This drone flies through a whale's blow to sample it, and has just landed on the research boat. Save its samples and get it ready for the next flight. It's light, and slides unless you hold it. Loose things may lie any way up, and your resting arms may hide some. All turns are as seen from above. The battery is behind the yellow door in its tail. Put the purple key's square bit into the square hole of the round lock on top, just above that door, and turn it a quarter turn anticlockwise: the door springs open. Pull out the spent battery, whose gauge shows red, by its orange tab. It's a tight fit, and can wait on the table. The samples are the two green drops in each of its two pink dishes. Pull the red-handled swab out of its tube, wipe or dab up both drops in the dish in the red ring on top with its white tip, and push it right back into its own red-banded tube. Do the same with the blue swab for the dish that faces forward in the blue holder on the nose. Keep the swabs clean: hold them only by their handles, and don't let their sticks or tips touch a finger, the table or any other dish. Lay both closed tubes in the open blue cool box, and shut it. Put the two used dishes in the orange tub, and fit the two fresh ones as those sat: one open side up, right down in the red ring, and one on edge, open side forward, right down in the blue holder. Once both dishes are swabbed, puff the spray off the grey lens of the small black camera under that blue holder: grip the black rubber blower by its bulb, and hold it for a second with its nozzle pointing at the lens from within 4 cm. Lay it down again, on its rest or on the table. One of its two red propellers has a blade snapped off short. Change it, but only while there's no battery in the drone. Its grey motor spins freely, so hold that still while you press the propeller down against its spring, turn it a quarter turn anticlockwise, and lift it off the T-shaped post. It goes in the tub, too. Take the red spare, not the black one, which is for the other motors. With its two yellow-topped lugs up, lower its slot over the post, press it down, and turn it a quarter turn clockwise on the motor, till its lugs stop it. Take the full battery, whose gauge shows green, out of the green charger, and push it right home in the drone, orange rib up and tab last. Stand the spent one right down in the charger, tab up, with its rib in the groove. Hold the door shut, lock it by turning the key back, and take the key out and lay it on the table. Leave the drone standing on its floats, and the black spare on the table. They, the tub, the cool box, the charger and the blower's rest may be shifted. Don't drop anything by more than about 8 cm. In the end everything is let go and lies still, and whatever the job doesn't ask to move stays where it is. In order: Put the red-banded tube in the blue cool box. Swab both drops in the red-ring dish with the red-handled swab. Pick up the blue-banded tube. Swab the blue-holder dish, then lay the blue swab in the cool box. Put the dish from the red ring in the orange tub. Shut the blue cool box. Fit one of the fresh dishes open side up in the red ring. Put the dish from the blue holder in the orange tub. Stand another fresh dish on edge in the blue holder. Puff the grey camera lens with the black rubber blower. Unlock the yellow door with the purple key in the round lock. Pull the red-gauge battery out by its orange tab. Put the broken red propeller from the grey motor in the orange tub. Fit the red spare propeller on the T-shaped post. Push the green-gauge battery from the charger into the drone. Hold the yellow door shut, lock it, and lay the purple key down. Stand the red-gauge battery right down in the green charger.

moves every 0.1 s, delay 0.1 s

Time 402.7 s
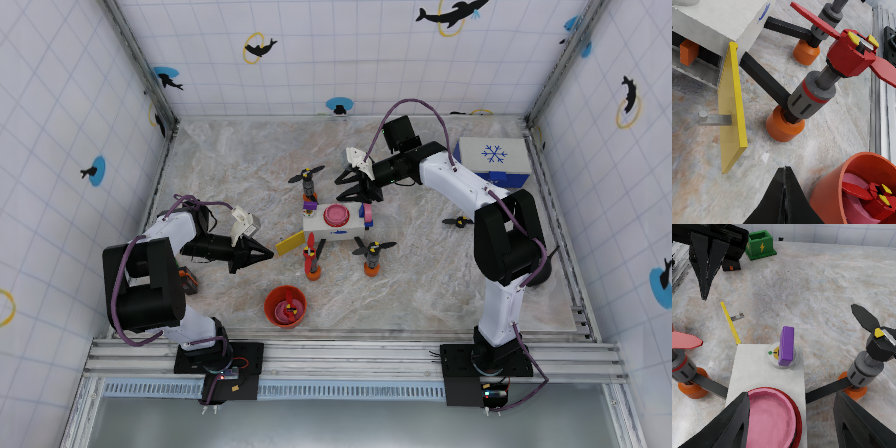C560 R501691381413549493491498600042 L462710349587550507530459414000

R487514498497504482500
R490514497497504484500
R496516497496504486500
R498517497496503487500
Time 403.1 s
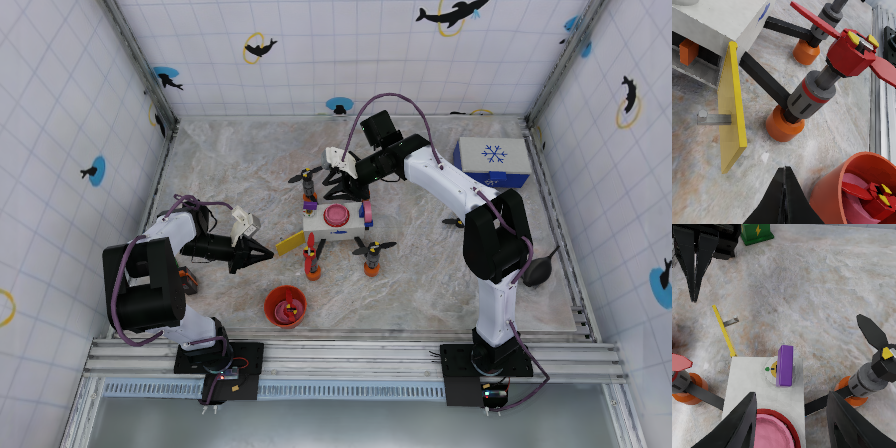C560 R494691380420559495492498600037 L462710349587550507530459414000

R499517498496503487500
R497515497497503487500
R496514496498503487500
R496514496498503487500
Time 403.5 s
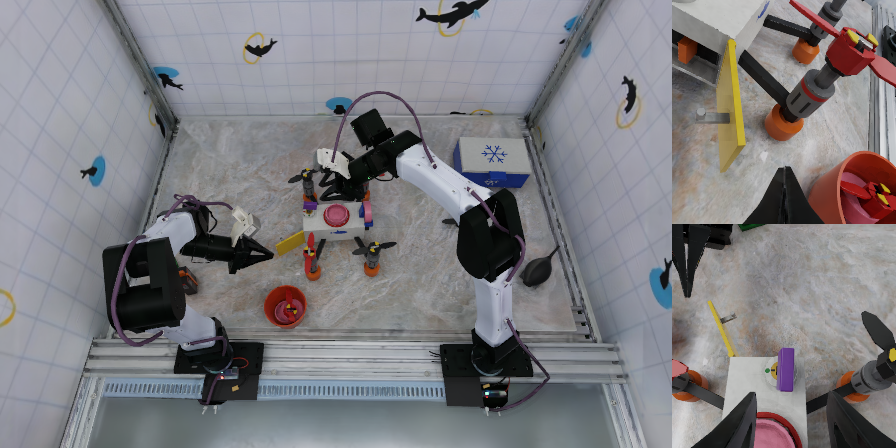C560 R492692380424565495493498600037 L462710348587550506530459414000

R498514497498503488500
R502515498497502490500
R505515499497502492500
R505514499497502493500
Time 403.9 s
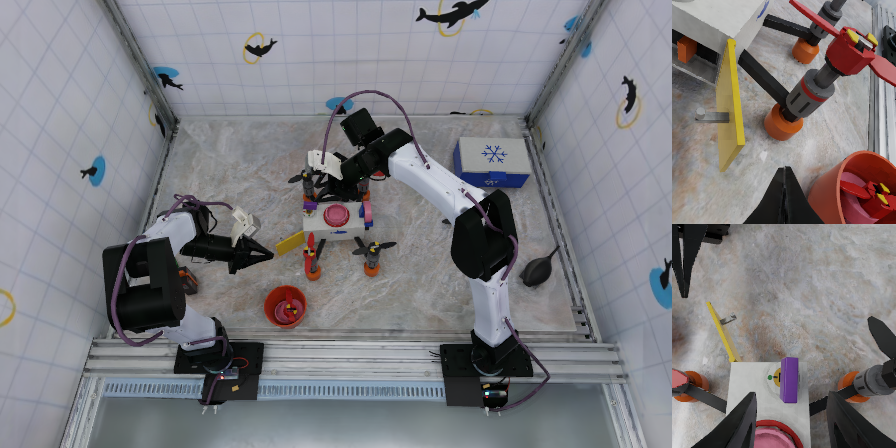C560 R490692379428569496493498600037 L462710348586550506530459414000

R505513499497502494500
R504512500497502495500
R503510500498501496500
R502506500499501497500
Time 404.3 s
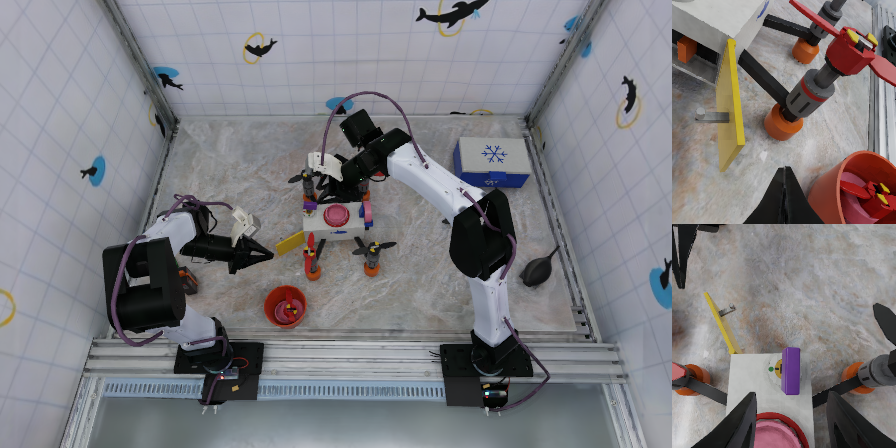C560 R491695379431572496494501600037 L462710348586550506530459414000

hold
hold
R499498499
R499498499
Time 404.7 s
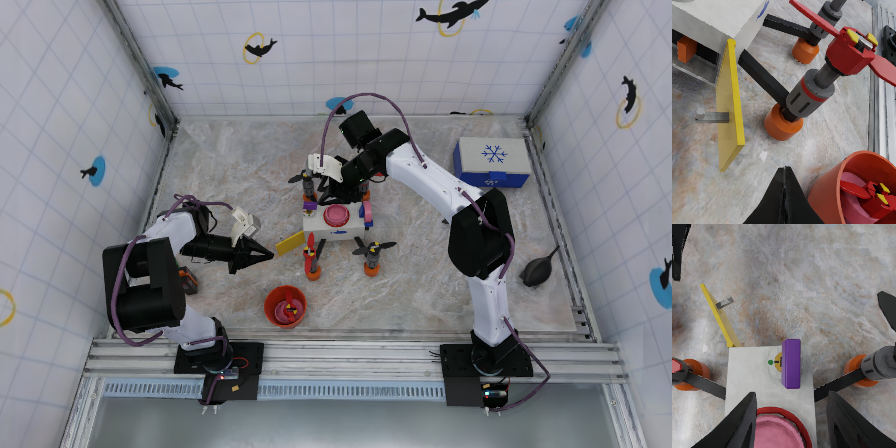C560 R492695379432573496495501600037 L462710348586550506530459414000

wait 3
R494502500501499503500 L506504501
R488506499502498505500 L513507502500500501500
R486512499502498505500 L517509504
R487518498501498505500 L519508508503501502500
R490517499500499504500 L514506511504499501500
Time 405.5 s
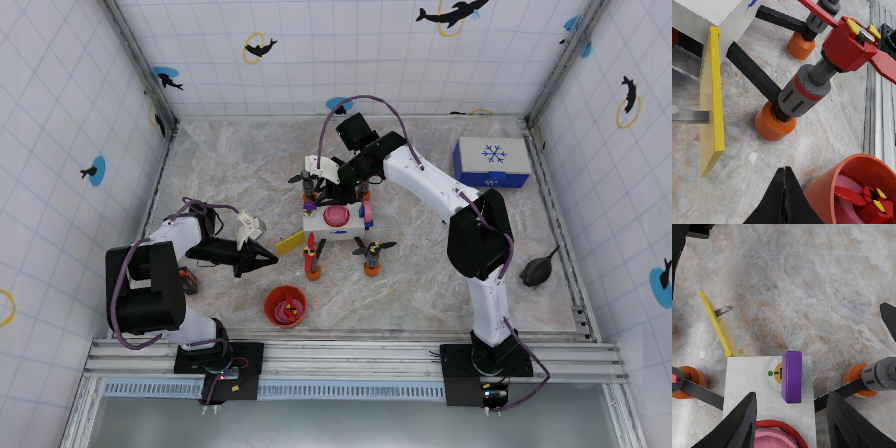C560 R489697379431572496494499600037 L467713346586551504530456415000

R491515501500499503500 L511506512504499501500
R491513501 L510505512504499501500
R491515500 L510504512504500501500
R491516499499500501500 L511503511504500501500
